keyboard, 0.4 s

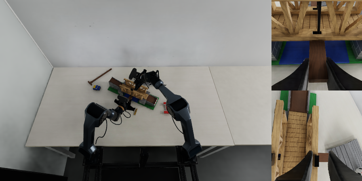R -5 919 658, -41 80 44, 44 -25 86, 23. L -61 1030 553, 39 48 78, 89 1 -45, 23. Camera 1070, -1 85 53, 100 1 0

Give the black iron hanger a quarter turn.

R> d3 f10 s4 L> f1 s1 x23
